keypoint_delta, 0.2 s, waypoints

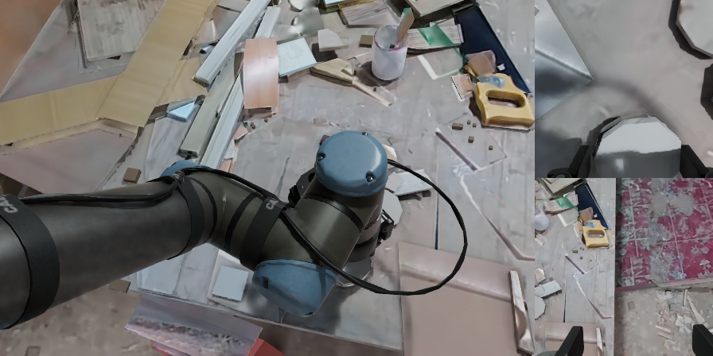R 383 337 205, 10 88 46, 97 2 -24, 88. L 33 744 253, 0 100 0, 84 0 54, 75. Camera 767, -11 86 49, 99 13 0

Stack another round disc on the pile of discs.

L503479502496499498503499504
